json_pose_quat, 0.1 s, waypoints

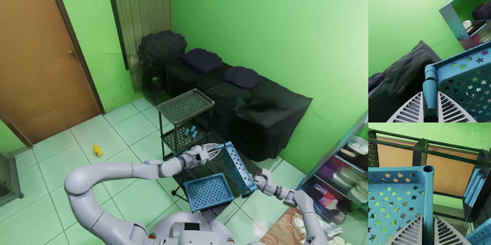R 461 -230 186, 38 92 8, 19 0 -98, 13. L 498 -109 361, 59 -78 -23, -73 -39 -56, 17. Camera -125 59 1187, 70 2 -72, 5 -100 2
{"right": {"position": [0.461, -0.230, 0.186], "rotation": [0.705, -0.675, 0.073, -0.208], "gripper": 0.013}, "left": {"position": [0.498, -0.109, 0.361], "rotation": [0.095, 0.563, -0.546, 0.614], "gripper": 0.017}}

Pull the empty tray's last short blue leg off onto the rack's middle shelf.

{"right": {"rotation": [0.704, -0.675, 0.074, -0.210], "gripper": 0.000}, "left": {"position": [0.495, -0.104, 0.365], "rotation": [0.091, 0.562, -0.550, 0.611], "gripper": 0.008}}
